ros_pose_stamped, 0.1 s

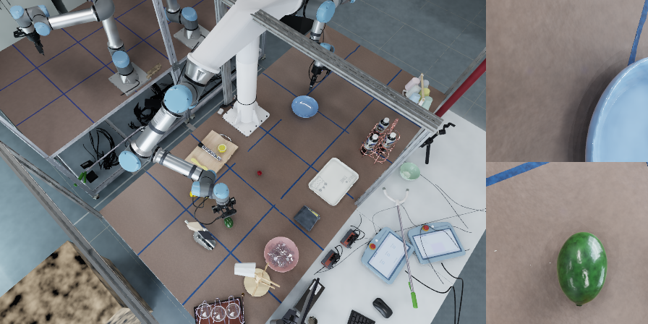R 412 -659 138, 0 0 -100, -39 -92 0, 77. L 212 477 82, 18 -51 -84, 28 -79 54, 24. Camera 901 -1022 1939, -31 33 -89, 74 68 0
right_pose: {position: {x: 0.4123, y: -0.6590, z: 0.1381}, orientation: {x: -0.981, y: 0.196, z: 0.001, w: 0.000}}
right_gripper: {position: 0.0773}
left_pose: {position: {x: 0.2123, y: 0.4771, z: 0.0817}, orientation: {x: 0.946, y: 0.163, z: 0.048, w: 0.276}}
left_gripper: {position: 0.0244}

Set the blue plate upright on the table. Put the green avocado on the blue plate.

right_pose: {position: {x: 0.4088, y: -0.6564, z: 0.1308}, orientation: {x: -0.978, y: 0.209, z: 0.001, w: 0.001}}
right_gripper: {position: 0.0776}
left_pose: {position: {x: 0.2279, y: 0.4560, z: 0.0540}, orientation: {x: 0.946, y: 0.163, z: 0.048, w: 0.277}}
left_gripper: {position: 0.0237}
